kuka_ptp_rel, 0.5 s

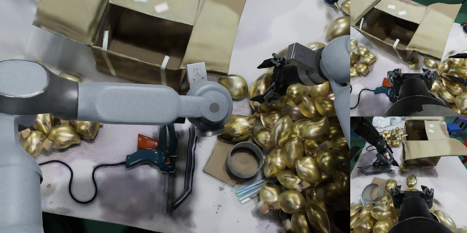R joints -15 58 -26 66 1 -21 -71, 564 -112 94, 5 52 -85, 100 -7 2, 88. L joints -6 -66 69 -96 -144 -12 -80, 491 42 99, 35 13 -93, 36 -93 0, 102. Camera 97 11 1270, 28 5 -96, 18 -98 0

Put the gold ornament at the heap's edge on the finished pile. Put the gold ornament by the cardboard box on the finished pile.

R: PTP_REL {A1 3.54, A2 2.03, A3 -4.88, A4 -4.66, A5 1.61, A6 2.77, A7 -0.34}
R: GRIP(87.2)
L: PTP_REL {A1 -2.49, A2 -2.29, A3 3.53, A4 2.84, A5 -3.17, A6 -0.74, A7 2.90}
